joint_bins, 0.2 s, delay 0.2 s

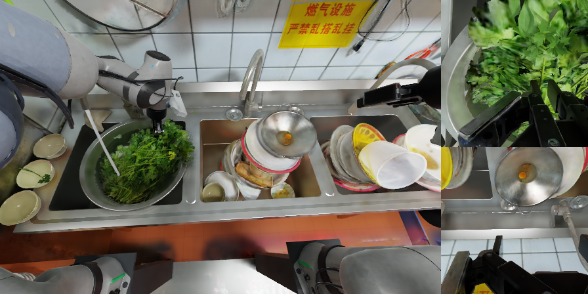R joints -1 -64 -8 -159 -4 127 -5, 353 -404 634, 51 2 -86, -1 100 1, 88. L joints -22 24 4 -117 14 126 -135, 521 233 293, -15 27 -95, -95 -32 6, 17. Camera 74 -3 937, 50 -6 -87, -6 -100 3

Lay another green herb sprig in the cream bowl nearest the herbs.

128 128 128 128 128 128 128 255 128 129 128 127 128 129 128 49
